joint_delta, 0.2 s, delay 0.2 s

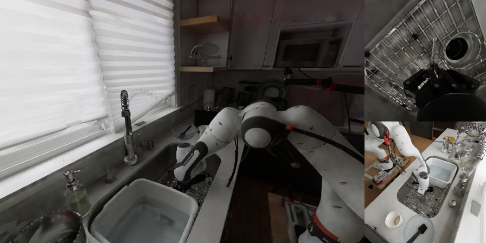R joints 5 46 -13 -106 20 151 18, 617 -88 -200, 0 1 -100, 64 77 0, 8. Camera 328 534 548, 40 -84 -36, -90 -43 0

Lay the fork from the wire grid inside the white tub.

R533398460459478436515492
